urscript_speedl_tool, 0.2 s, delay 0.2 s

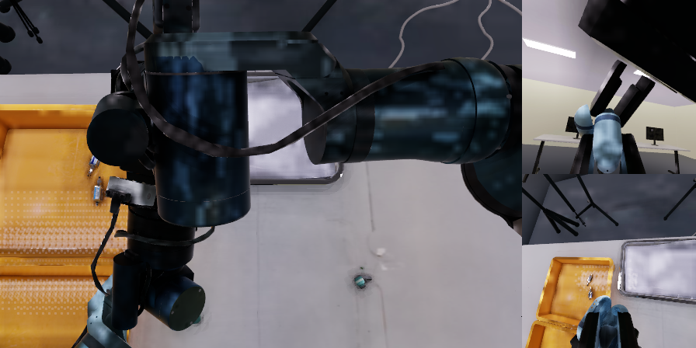R -109 453 294, -28 75 60, 96 27 12, 16. L -111 493 282, 13 -64 75, 96 -12 -27, 23. Camera 860, 0 92 39, 100 0 0

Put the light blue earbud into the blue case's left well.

speedl(in_tool([-0.006, 0.000, 0.001, 0.00, -0.04, 0.01]), a=5) # right
rq_move(92) # right
speedl(in_tool([0.001, -0.002, 0.000, 0.00, 0.00, 0.00]), a=5) # left
rq_move(255) # left
